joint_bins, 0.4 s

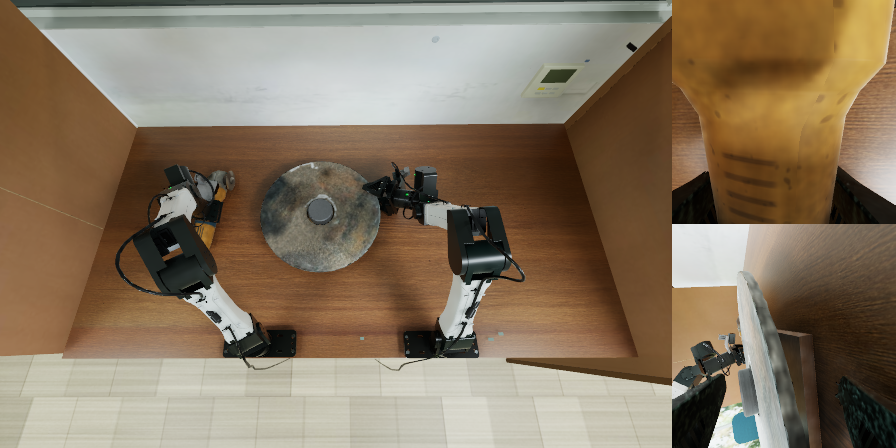R joints 4 121 62 18 -57 53, 444 -71 63, 34 86 -37, -14 -35 -93, 81. L joints 26 119 81 -36 -1 33, 394 457 23, 23 15 -96, -8 -98 -17, 60. Camera 10 31 897, 37 1 -93, 0 -100 -1

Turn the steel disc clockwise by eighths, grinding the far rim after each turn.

128 128 128 128 128 128 218 127 119 141 109 127 127 53
